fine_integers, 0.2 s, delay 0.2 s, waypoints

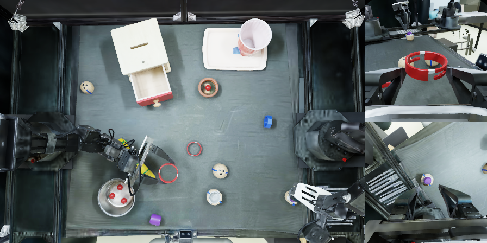R -179 -358 71, -19 13 -97, 45 89 3, 52. L -95 51 103, -42 -90 -14, -91 42 0, 56. Camera 3 -6 849, 8 1 -100, 0 -100 -1
-17884,-35829,7063,-6759,-28398,-1241,5237,-9457,5088,10336,9592,-14994,8307,5641

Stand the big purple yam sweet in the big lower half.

-16457,-30026,9039,-557,-29782,-2734,5336,-9505,5068,10350,9568,-15011,8292,1649
